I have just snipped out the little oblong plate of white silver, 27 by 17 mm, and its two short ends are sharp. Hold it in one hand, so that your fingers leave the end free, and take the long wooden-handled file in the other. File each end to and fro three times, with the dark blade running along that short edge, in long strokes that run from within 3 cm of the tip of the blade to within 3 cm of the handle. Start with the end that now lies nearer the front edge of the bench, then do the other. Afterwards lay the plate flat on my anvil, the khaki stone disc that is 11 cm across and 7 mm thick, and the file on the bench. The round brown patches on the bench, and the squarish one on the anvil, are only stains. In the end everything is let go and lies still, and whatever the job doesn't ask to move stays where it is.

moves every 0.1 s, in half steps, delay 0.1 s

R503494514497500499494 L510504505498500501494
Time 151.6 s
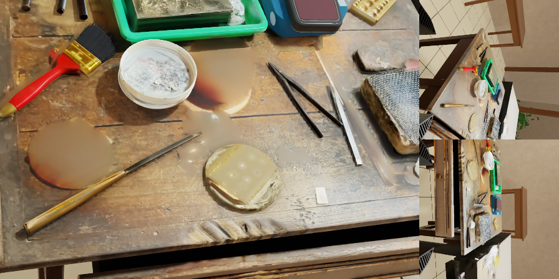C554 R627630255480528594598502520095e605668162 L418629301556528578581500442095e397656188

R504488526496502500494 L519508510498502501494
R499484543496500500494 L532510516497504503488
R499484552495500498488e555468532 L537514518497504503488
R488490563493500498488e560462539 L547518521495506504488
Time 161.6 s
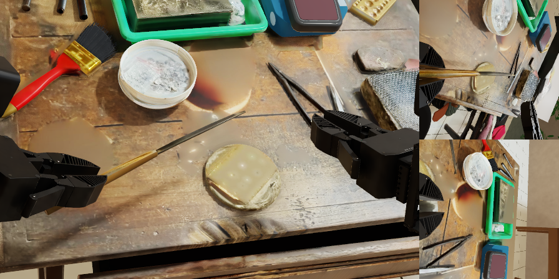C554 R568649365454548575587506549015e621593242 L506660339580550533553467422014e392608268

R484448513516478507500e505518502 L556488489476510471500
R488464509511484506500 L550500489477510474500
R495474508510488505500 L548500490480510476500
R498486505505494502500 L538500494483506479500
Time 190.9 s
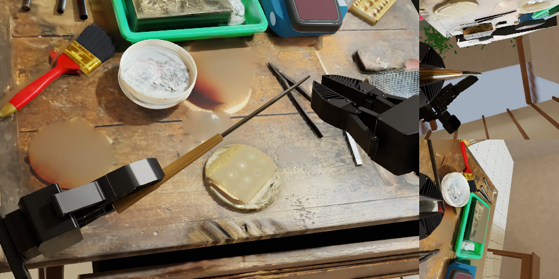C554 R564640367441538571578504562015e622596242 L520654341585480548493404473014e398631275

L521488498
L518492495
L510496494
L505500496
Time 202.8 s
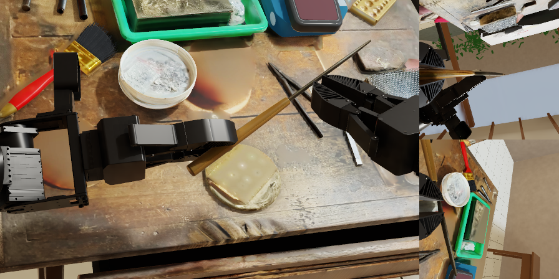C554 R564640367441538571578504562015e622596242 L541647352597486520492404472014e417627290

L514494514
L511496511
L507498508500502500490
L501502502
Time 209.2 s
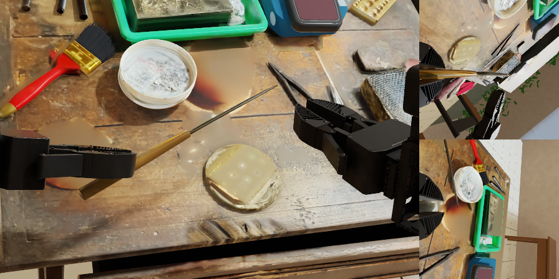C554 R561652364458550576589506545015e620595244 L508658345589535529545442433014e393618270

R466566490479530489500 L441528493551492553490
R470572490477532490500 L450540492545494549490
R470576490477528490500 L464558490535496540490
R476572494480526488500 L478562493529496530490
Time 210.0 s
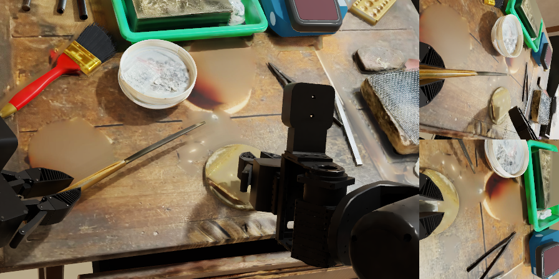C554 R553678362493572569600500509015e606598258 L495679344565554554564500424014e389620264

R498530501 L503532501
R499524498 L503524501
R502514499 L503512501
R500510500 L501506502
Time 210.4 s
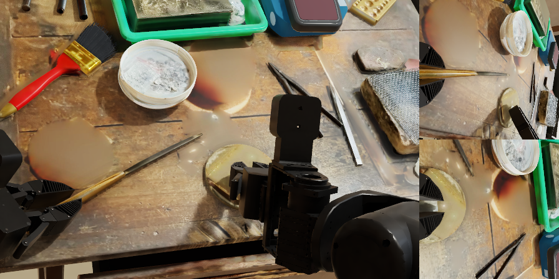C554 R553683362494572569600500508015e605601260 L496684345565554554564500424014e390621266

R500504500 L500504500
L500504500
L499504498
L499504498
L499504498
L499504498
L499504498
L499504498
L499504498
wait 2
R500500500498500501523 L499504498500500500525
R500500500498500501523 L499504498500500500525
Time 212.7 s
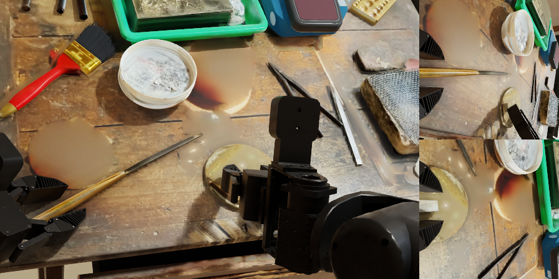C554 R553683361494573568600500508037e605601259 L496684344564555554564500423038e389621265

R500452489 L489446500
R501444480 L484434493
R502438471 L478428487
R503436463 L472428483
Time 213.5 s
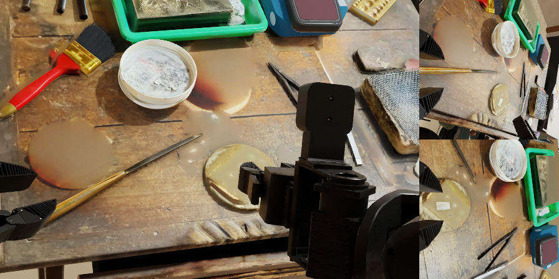C554 R554663349495573568600500508037e613591250 L486665336564555554564500423038e382619251

R502484482 L487474494
R501490491 L494482500
R500496496 L496488501
L497490503
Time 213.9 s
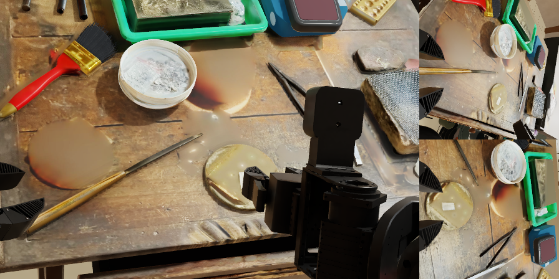C554 R554661347494573568600500508037e614590248 L484663335564554554564500423038e381619248

L500490504
L500492504
L500492504
L500492504
L500492504
L500492504
L500492504
L499494503
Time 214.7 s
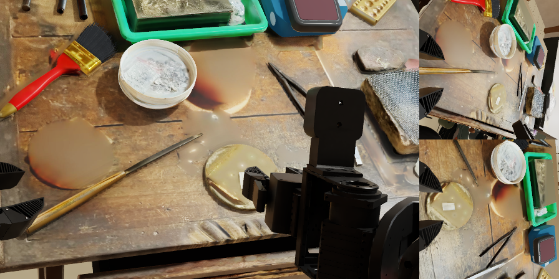C554 R554661347494573568600500508037e614590248 L484662335565554554564500423038e381619248

L499496503
hold
hold
hold
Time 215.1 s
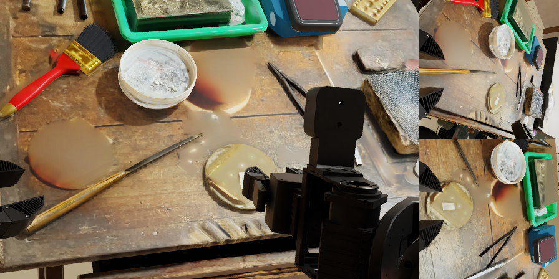C554 R554661347494573568600500508037e614590248 L484662335565554554564500423038e381619248

hold
hold
hold
hold
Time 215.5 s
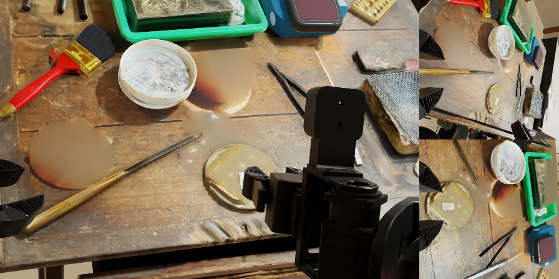C554 R554661347494573568600500508037e614590248 L484662335565554555564500424038e381619248

hold
hold
hold
hold
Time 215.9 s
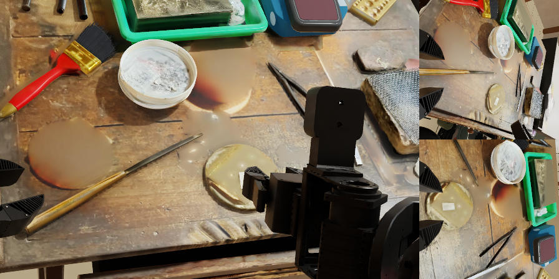C554 R554661347494573568600500508037e614590248 L484662335565554555565500424038e381619248

done
